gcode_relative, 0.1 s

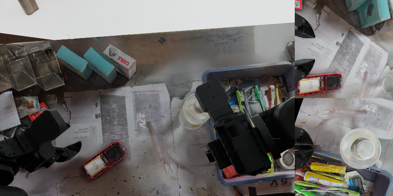R 199 -119 110, 0 -1 -100, 35 -94 1, 9. L 264 230 54, 24 -40 -88, -86 -51 0, 43. Camera 170 44 916, 20 -2 -98, -8 -100 0

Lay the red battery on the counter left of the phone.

T1 G91 G1 X5.5 Y-14.2 Z-1.5 A-0.1 B0.0 C-0.9 S0.0
T2 G91 G1 X13.9 Y8.7 Z-0.2 A0.0 B0.0 C0.0 S42.7
